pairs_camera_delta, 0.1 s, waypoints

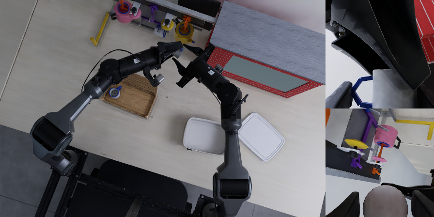R 63 -176 965, -60 -62 51, -62 76 18, 50. L 42 -191 952, 91 -37 20, -18 8 98, 60. Camera 1232, 0 -12 -99

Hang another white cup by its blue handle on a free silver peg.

R: position x=+2 y=+2 z=-1 rotation rx=-0.1 ry=+0.1 rz=-0.5 grip=+1 | L: position x=+0 y=+0 z=-1 rotation rx=+0.1 ry=-0.7 rz=+0.2 grip=-8
